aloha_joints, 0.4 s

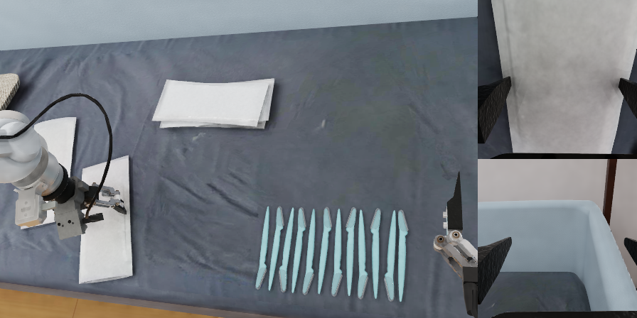R joints -111 81 39 124 15 18 -4, 373 -273 373, 100 3 3, 3 -100 -3, 97. L joints -11 -47 103 -62 35 -28 20, 425 406 11, 0 0 -100, -31 95 0, 91. Camera 149 -199 858, 41 34 -84, 16 -94 -30
[-0.187, -0.819, 1.798, -1.085, 0.606, -0.496, 0.352, 0.93, -1.934, 1.416, 0.688, 2.160, 0.270, 0.314, -0.071, 1.00]

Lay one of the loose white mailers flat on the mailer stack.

[-0.228, -0.789, 1.797, -1.141, 0.602, -0.499, 0.385, 0.80, -1.934, 1.416, 0.688, 2.160, 0.270, 0.314, -0.071, 1.00]
